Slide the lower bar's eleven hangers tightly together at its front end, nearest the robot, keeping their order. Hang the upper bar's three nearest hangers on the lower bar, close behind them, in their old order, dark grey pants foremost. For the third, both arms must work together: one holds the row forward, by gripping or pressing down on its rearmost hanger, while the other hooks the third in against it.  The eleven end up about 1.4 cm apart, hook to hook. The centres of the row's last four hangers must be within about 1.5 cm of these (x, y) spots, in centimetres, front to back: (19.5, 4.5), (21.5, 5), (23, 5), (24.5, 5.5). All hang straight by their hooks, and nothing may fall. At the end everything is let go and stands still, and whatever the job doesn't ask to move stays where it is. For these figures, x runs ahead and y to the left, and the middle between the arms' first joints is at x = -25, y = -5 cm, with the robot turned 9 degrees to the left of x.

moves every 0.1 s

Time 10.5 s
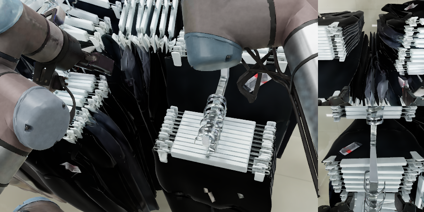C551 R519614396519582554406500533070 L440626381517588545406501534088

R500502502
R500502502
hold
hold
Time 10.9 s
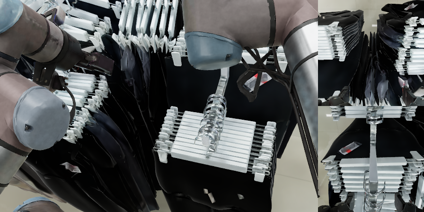C551 R519615397519582554406500533070 L440626381517588545406501534088

hold
hold
hold
hold
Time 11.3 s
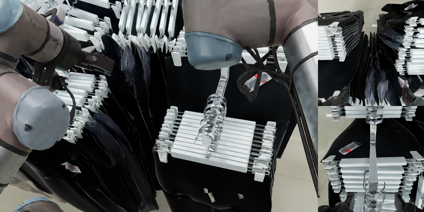C551 R519615397519582554406500533070 L440626381517588545406501534088

hold
hold
hold
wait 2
R501505502
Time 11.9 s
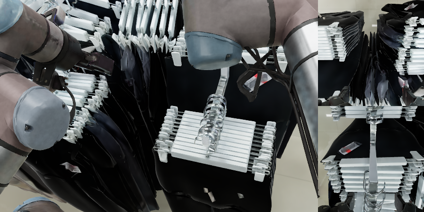C551 R519615397519582554406500533070 L440626381517588545406501534088

R502511506500498500500
R504519510
R505526514500496500500
R506528515499496500500
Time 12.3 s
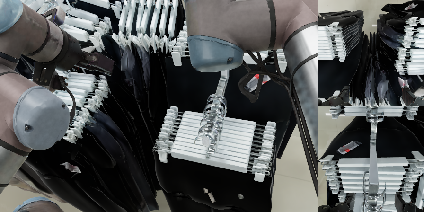C551 R520618399518582555405500531070 L440626381517588545406501534088

R505527515499496500500
R505523512499497500500
R504519510
R503513507
